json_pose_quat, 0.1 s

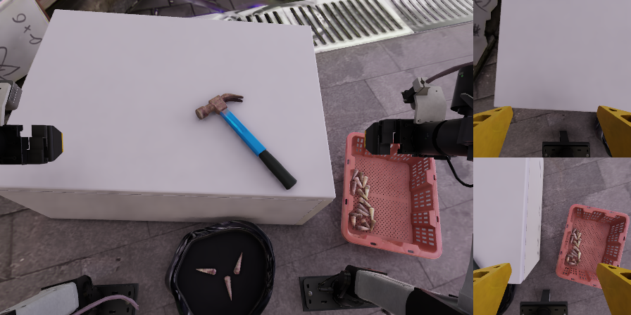R 280 -357 442, 48 -1 -88, -1 -100 1, 94. L 272 356 450, 49 1 -87, 0 -100 -1, 94. Camera 13 12 926, 43 -8 -90, -4 -100 7
{"right": {"position": [0.280, -0.357, 0.442], "rotation": [0.004, 0.969, -0.004, 0.245], "gripper": 0.094}, "left": {"position": [0.272, 0.356, 0.450], "rotation": [0.006, -0.967, 0.004, -0.254], "gripper": 0.094}}

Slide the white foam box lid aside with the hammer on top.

{"right": {"position": [0.276, -0.346, 0.439], "rotation": [0.005, 0.970, -0.006, 0.243], "gripper": 0.088}, "left": {"position": [0.271, 0.354, 0.447], "rotation": [0.001, -0.967, 0.023, -0.255], "gripper": 0.084}}
